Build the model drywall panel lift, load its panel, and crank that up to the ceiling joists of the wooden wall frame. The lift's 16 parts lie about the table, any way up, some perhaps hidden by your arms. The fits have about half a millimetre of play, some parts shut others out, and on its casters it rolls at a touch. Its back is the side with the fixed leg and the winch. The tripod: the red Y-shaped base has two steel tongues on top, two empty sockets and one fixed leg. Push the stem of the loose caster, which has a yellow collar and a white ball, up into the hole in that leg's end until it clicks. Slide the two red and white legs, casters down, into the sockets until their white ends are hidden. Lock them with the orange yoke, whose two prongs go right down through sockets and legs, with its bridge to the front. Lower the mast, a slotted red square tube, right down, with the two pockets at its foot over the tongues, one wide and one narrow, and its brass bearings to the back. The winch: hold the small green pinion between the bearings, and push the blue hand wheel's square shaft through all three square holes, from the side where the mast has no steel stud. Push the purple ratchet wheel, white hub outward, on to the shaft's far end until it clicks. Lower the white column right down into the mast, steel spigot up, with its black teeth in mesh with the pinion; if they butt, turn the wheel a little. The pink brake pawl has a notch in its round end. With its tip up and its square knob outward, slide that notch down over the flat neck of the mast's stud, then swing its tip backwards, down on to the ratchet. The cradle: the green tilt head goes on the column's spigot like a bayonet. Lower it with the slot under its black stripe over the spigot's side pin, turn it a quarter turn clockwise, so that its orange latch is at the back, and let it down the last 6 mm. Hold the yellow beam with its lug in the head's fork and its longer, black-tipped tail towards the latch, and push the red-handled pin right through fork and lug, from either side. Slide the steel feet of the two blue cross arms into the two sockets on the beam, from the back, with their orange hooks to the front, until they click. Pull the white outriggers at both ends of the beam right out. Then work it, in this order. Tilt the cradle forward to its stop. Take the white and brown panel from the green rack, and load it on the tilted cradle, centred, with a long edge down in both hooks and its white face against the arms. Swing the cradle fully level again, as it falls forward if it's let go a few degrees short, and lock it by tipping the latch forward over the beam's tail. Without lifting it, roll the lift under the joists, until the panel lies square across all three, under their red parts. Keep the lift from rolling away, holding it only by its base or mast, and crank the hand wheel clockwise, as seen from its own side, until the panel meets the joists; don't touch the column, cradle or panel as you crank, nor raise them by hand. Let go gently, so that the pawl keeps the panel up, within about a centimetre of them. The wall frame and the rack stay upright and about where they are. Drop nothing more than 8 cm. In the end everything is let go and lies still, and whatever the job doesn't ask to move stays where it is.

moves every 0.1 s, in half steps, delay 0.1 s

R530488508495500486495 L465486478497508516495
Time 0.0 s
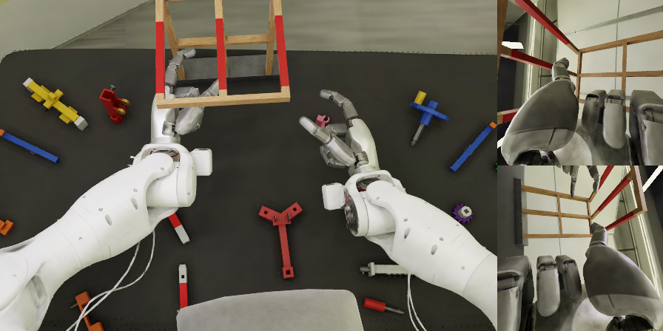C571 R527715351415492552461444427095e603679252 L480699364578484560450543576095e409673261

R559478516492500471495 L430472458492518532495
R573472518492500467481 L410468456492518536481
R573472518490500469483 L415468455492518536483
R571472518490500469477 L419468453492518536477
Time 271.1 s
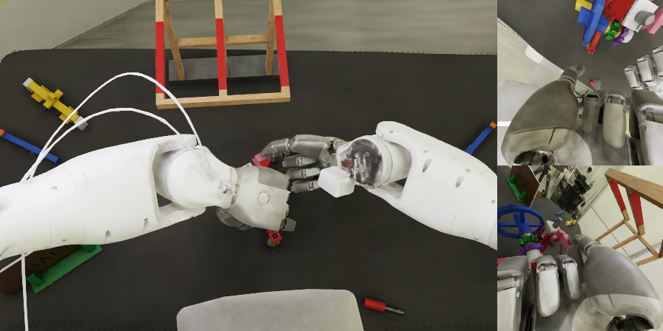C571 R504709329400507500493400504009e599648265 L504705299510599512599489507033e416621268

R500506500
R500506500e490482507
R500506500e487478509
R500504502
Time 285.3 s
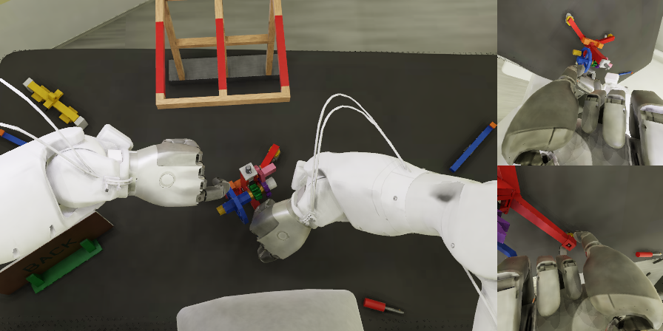C571 R510741298488597522588500548030e568631277 L478694312530588537594466504033e400615251

R500500500502500500486
hold
hold
hold
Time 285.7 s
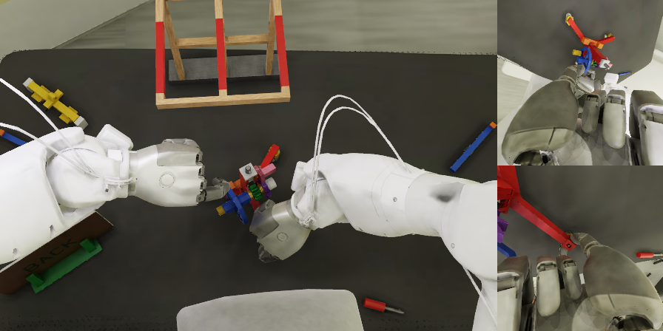C571 R510742298487597523588500548019e568631277 L478694312530588537594466504033e400615251

hold
R500500500500500498483
R500500500500500500483
R500500500500500500485
R500500500500500500485
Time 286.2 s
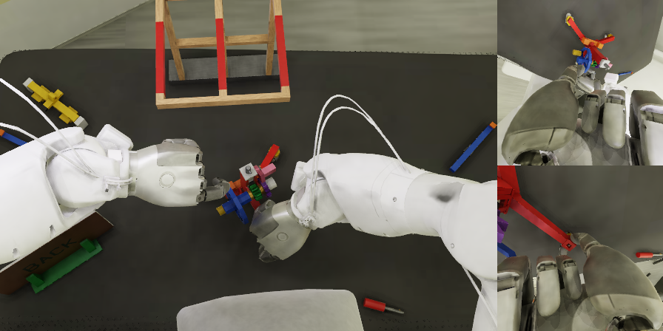C571 R510742298488597523588500548018e568631277 L478694312530588537594466504033e400615251

R500500500500500500485
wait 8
R495500490500512500490
R487500479500524500490
R491500483500516500490
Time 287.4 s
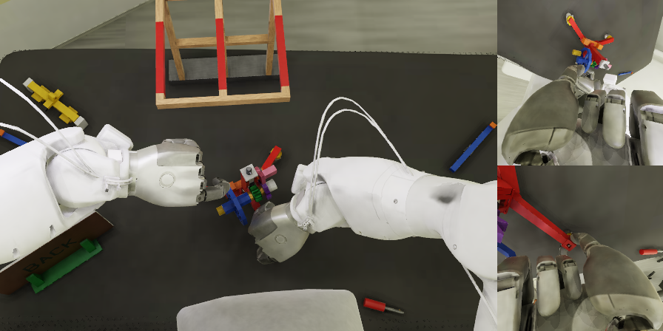C571 R509742296489597523591500542018e569630276 L478694312530588537594466504033e400615251

R493500486500516500490
R491500483500522500490
R493500486500518500490
R493500486500516500490e494492500
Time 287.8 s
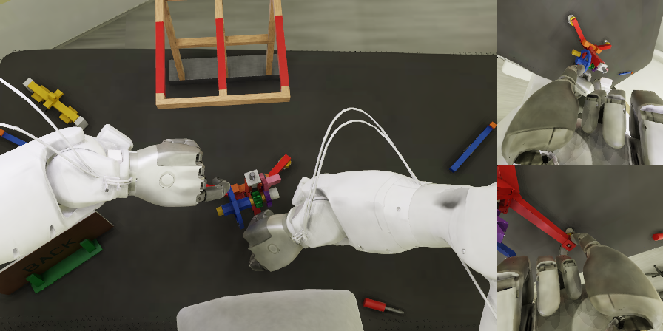C571 R507742293493597525596500529018e570629276 L478694312530588537594466504033e400615251

R493500486500516500490e492492500
R493500488500516500490
R493500490500514500490
R495500490500512500490
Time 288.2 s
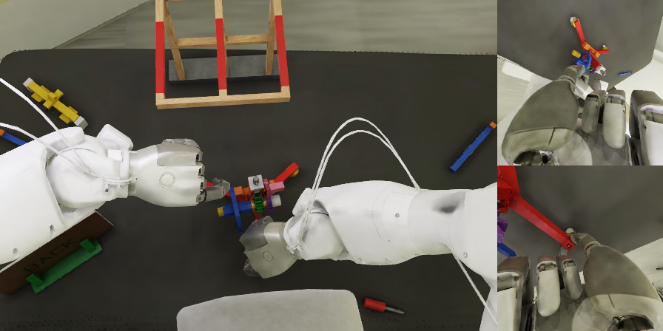C571 R506742290495597525598500518018e569627276 L478694312530588537594466504033e400615251

R495500490500510500490
R494500492500510500490
R496500492500510500490
R496500492500510500490
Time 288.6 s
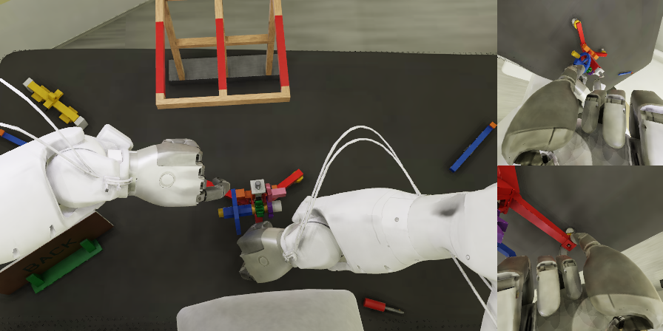C571 R504742288497597526599500510018e569627275 L478694312530588537594466504033e400615251

R496500494500508500490
R496500496500506500490
R496500496500506500490
R496500494500508500490e512510501
